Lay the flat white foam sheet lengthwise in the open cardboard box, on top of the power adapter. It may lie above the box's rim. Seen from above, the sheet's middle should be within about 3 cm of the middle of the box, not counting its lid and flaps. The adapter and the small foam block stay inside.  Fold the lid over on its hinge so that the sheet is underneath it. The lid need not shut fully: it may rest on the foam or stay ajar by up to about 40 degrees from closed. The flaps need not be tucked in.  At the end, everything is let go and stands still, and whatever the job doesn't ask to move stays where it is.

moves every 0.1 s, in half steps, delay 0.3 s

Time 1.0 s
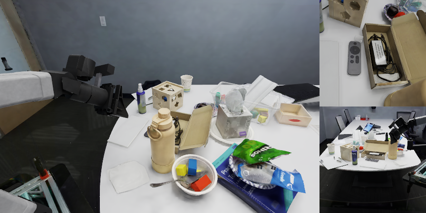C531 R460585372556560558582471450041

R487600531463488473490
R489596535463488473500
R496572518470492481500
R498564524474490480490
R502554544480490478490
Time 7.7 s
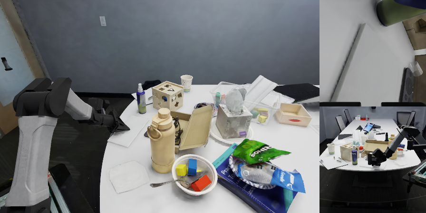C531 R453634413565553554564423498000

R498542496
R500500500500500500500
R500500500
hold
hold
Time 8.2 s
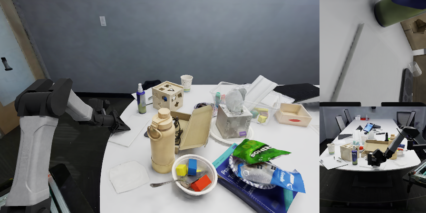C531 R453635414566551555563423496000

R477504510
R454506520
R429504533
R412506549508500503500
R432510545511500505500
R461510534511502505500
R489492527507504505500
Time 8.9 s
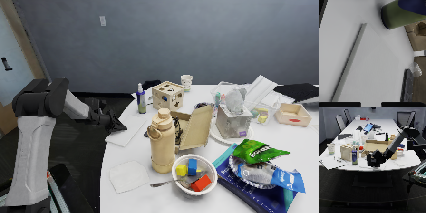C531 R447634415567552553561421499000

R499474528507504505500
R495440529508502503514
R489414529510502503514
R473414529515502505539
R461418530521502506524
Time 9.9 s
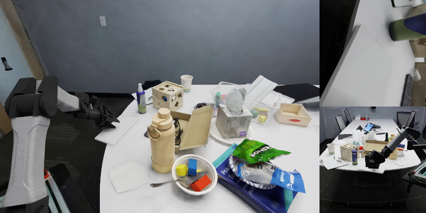C531 R436629417567555550562421504041

R479436528520504504500
R475436529520504504500
R473436531522502504500
R479440530522502504500
R487444527520502502500
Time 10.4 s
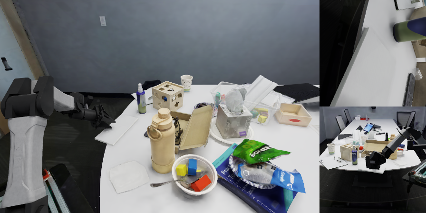C531 R432629416566555550562422504040

R493444527520504502500
R493444527518504502500
R493446527518502504500
R493446529520502504500
R492452523516502504500
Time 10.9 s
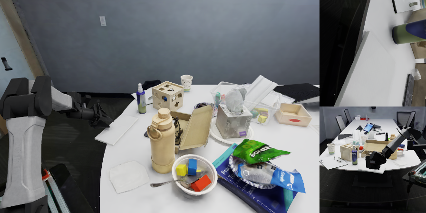C531 R429627417567554551562421503040

R494462519514500503500
R495478511508500501500
R498494502
R502506498
R502508498
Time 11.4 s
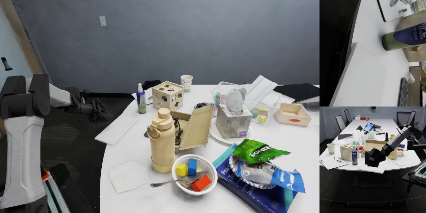C531 R429621420567551554563422497040

R502508498
R502508498
R502508498
R502508498
R502508498
R502508498
R502508498
R502508498
R502508498
R502508498
R502508498
R502506498
R502506498
R472516499496494484508
R444526499493488471508
R449530497491490473505
R441542488485488465508
R443538491488488459508
R449544493487488449513
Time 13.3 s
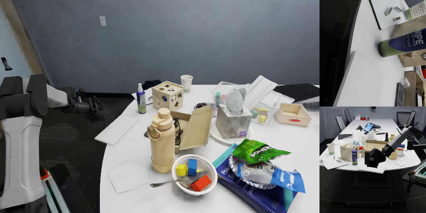C531 R426619422568546558560420494049

R453554486483488443508
R470564481479488444511
R490568477477490444506
R515564472473494448508
R529562467469496449500
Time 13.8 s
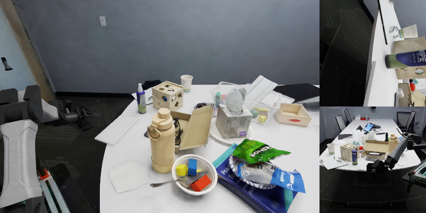C531 R410627424570529566539408500065

R543548464470502461500
R555534465473506468500
R565520468482510480500
R568514471487512485500
R556516473487510487500
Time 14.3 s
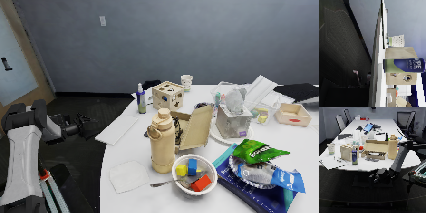C531 R409635423571515569516401504073

R544512476489508491500
R534510477489506493500
R530508477491506495500
R530504481494506497500
R529498483498506498500
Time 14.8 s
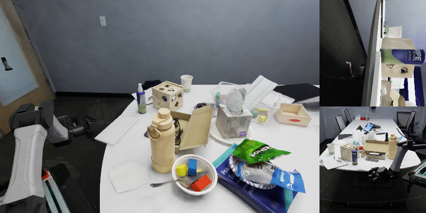C531 R419635421576512564511401506073

R529494485498506498500
R527490485498506498500
R521488488
R515486491
R511486493
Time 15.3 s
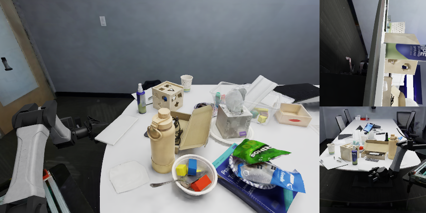C531 R423637418577513562509401510073

R509484493
R509484493
R508482495
R504480502
R500482504
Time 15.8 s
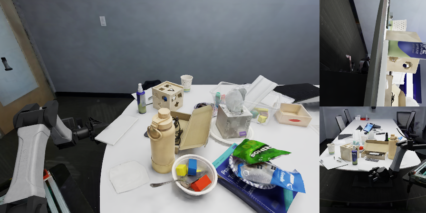C531 R425638417578514561509401511073

R500490502
hold
hold
hold
hold
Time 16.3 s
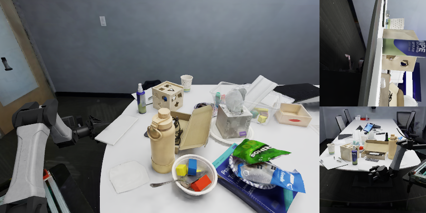C531 R425635417579513560509401510073

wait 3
R500502500500500500460
R500504500500500500460
R500504500500500500460
R500502500500500500469
R500504500500500500490
hold
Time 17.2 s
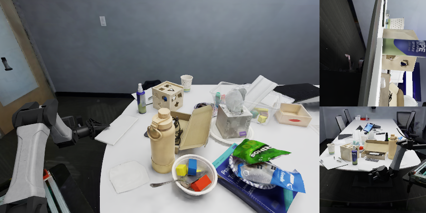C531 R426635417579513560509401510037

hold
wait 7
R494458497
R487412491
R487366489
R487332495510500503500
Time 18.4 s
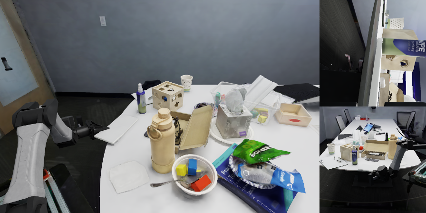C531 R426635417579513560509401510003

R488370501515500505500
R488428497511500505500
R489482493
R489502493
R489498495
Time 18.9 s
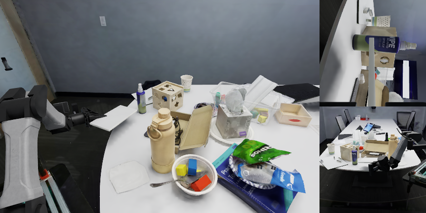C531 R426613416579512559509401509003

R489498495
R489496495
R494494497
R498492498
R500490500
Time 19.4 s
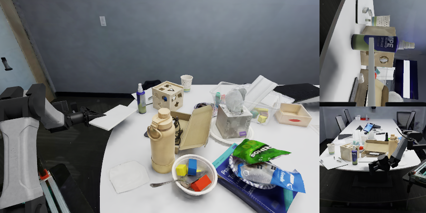C531 R425613416579513559509401510003

R500490502
R500490502
R500492502
R500496502
hold
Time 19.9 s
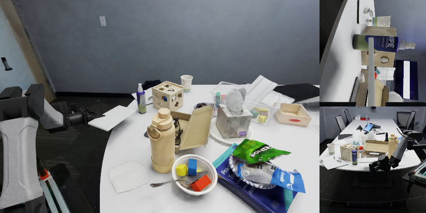C531 R425613415579514560509401510003

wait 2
R530494499
R560488496500498500500
R580482494498496502500
R594480497492496501500
R593482501494494501500
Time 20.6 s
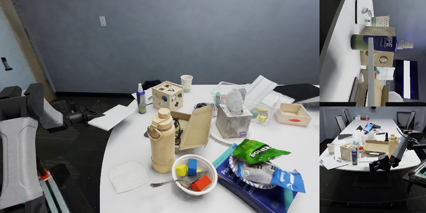C531 R425612415579513560510401509003

R583484504494490503500
R581490502492488501500
R581492502492488503500
R581492504494488503500
R583494504494488503500
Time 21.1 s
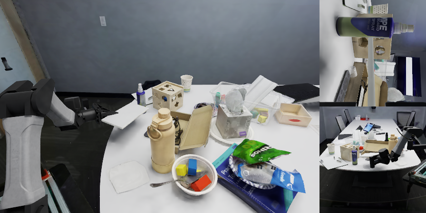C531 R444608412580515558512401509003

R583496502494488501500
R582500500494488501500
R582502500494488501500
R582504500494488503500
R580506498494488503500
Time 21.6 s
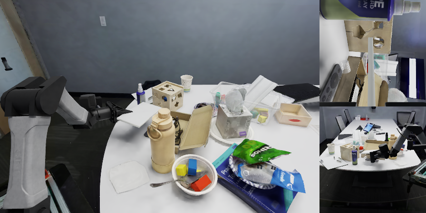C531 R462606410579518559514402511003

R580508498496488502500
R580510496494488503500
R580514496494488503500
R578516499494488501500
R572518501496488500500
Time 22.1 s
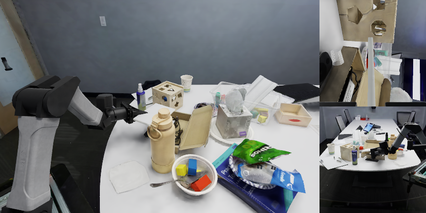C531 R481606408578521559517402513003

R563520506496488500500
R553522511496490500500
R536532519496490500500
R522540524496490500500
R514554523494492501500
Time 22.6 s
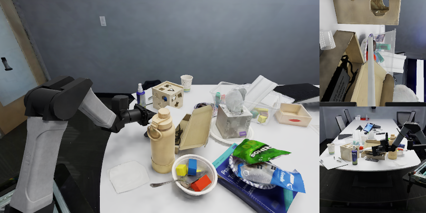C531 R496607404577523560519403514003

R512558517494494501500
R513552515496494498500
R515544513496496498500
R515544513494496499500
R513546511494496501500
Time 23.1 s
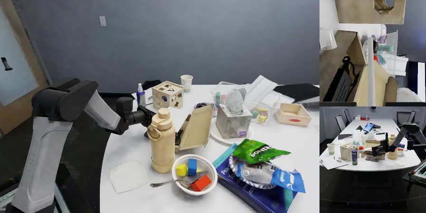C531 R499610405575523562519403514003

R511544511496496500500
R511538511
R511534511
R511532511
R511532509
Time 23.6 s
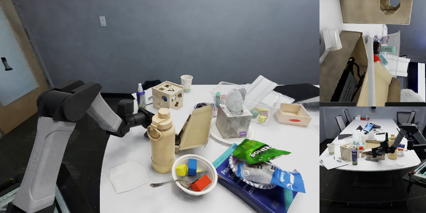C531 R499613405575524562519403514003

R511532511
R507530505494498499500
R502518504
R500504504
R500498504
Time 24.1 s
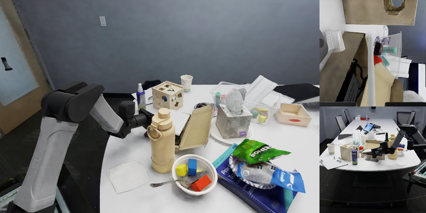C531 R500616406574524562519403515003

hold
hold
hold
hold
hold
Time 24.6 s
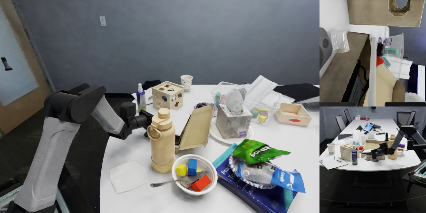C531 R501617407574524563518403516003

hold
R500498500500500502516
R498496498500500502516
R481492494500500500511
R465488489
R442476479498502504500
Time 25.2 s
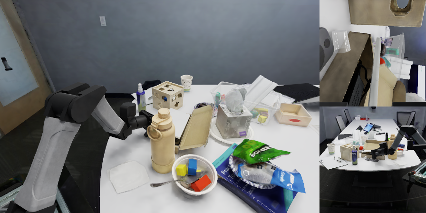C531 R501617406574524563518403516011

R419464472497502506500
R423446473
R460414482501504510505
R494408480494508519505
R526398481505514528508
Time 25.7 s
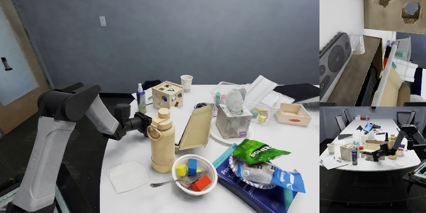C531 R492618405572529562519404522021

R552378495525518532505
R566376496538522537508
R568384494540524540505
R564398494540524542509
R562406494540524544506
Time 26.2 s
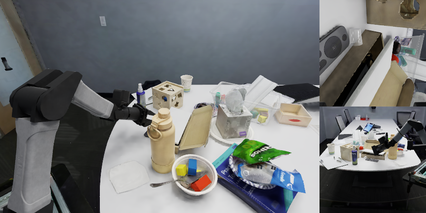C531 R493609402569548554536412531030

R564414492540524544509
R565426490540522544505
R567454486538518541509
R567488482532514539506
R555512483526510538500
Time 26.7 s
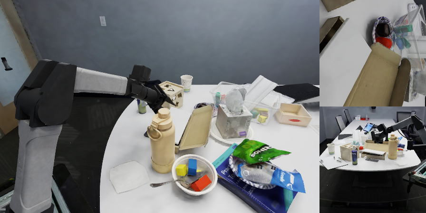C531 R510593398564558550563423509043

R554522481524508538506
R554516481525508536506
R560510478527508534500
R539506486520506524500
R537514486520506524506
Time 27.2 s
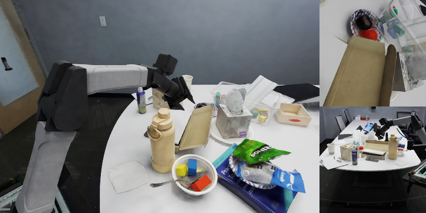C531 R527589392558562553577438488054

R541524484521506530506
R543528486521506532500
R540544480519508530500
R529548483516508525500
R512550495514506523500
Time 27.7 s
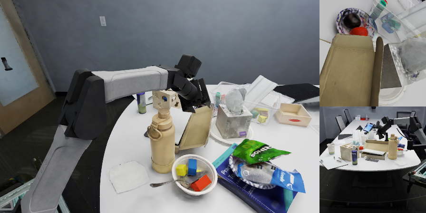C531 R539591387552563558585452477061

R501532506511504515500
R497524508509502513492
R495520507509502511492
R496524504507502509500
R498528500505504510500
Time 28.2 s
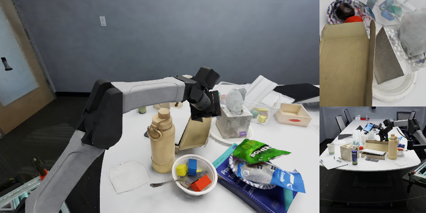C531 R546600383547565560589465469059

R495536494503506512500
R495542492501506514500
R493546491501504514500
R493550491500504516500
R491546491499504514500
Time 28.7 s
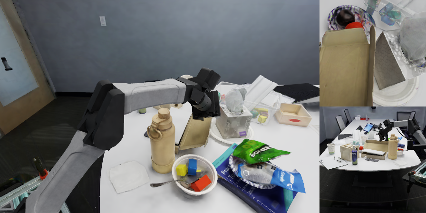C531 R547600385546562563589467468054

R489538491499504512500
R489528491499504510500
R489526493499504510500
R487528491499504510500
R487526491499504510500
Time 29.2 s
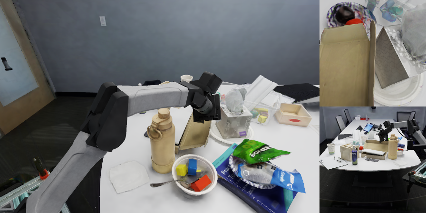C531 R547604384545563563589470467054

R489524491499502508500
R495508494
hold
hold
hold
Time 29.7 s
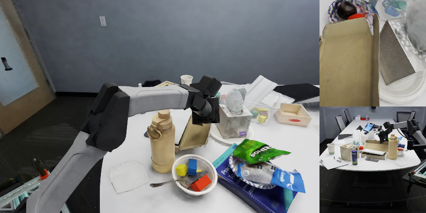C531 R546607384543565563590473466054

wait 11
R498498500500500500471
R500498500500500500471
R500498500500500500460
R500496502500500500482
R500496502500500498494
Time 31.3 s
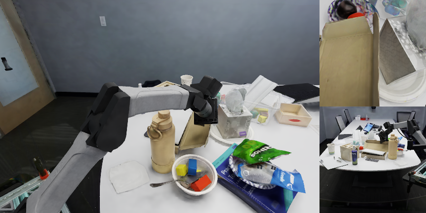C531 R546608383543565563590474465029

R502496502500500498495
R502498502500500498495
hold
R491478507
R481460512497500494495
R471444515497502492495
R462426524499500490495
R451416531501500488495
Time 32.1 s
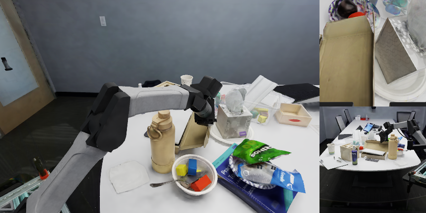C531 R546608383543565563590474465006

R445416535501498488495
R443428536501500490495
R443438534501502490495
R441448532501502492495
R439454532501502492495
